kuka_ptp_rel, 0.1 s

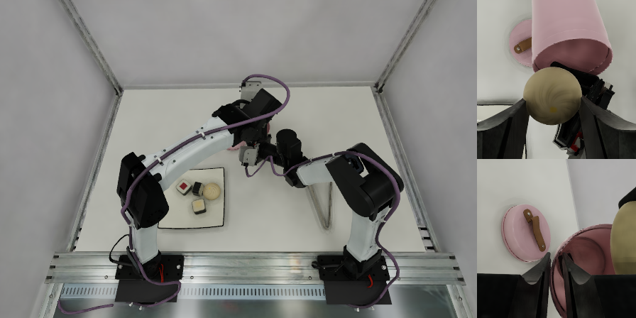R joints 33 111 48 51 -26 -65, 401 5 106, 52 83 -18, 53 -15 84, 11. L joints -48 111 105 -49 -33 -36, 373 4 193, 71 1 -70, -1 -100 -2, 51. Camera -104 12 846, 50 3 -87, 1 -100 -3

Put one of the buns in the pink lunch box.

R: GRIP(0.0)
L: PTP_REL {A1 -0.05, A2 0.74, A3 0.15, A4 0.65, A5 -0.03, A6 -0.09}
L: GRIP(41.0)
